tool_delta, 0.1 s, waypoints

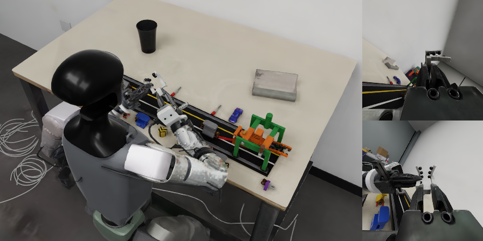R -62 765 821, -47 -39 79, 83 -51 24, 13. L -99 762 855, 82 -51 24, -23 -69 -68, 7. Camera 923, 0 73 68, 100 0 0

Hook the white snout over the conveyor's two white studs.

R501500500500499501487 L500501501500500500513
